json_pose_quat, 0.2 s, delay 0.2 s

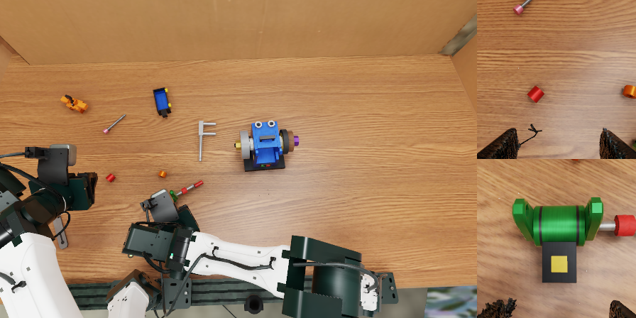R 184 203 75, 52 26 -81, 48 -88 2, 49. L 250 374 211, 64 0 -77, 0 -100 1, 41. Camera 62 39 785, 37 -2 -93, -3 -100 1
{"right": {"position": [0.184, 0.203, 0.075], "rotation": [0.064, -0.922, -0.238, -0.299], "gripper": 0.049}, "left": {"position": [0.250, 0.374, 0.211], "rotation": [0.002, 0.940, 0.002, 0.342], "gripper": 0.041}}

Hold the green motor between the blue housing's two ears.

{"right": {"position": [0.183, 0.204, 0.061], "rotation": [0.047, -0.919, -0.243, -0.307]}, "left": {"gripper": 0.042}}
